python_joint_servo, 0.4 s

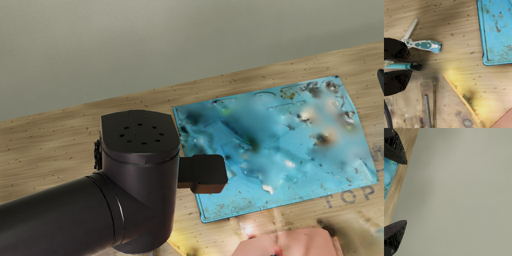R joints -4 -7 -30 -148 10 69 56, 483 -343 260, 94 24 -24, 25 -97 1, 92. L joints -92 19 -111 -94 16 62 -62, 476 90 13, 4 15 -99, -97 25 0, 11. Camera 162 94 761, 52 -20 -83, -37 -93 0
right.servo_j([-0.074, -0.116, -0.528, -2.583, 0.178, 1.212, 0.971])
right.gripper.move(0.092)
left.servo_j([-1.605, 0.330, -1.932, -1.646, 0.280, 1.089, -1.086])
left.gripper.move(0.011)

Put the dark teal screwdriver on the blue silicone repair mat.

left.servo_j([-1.662, 0.346, -1.925, -1.692, 0.294, 1.107, -1.125])
left.gripper.move(0.000)
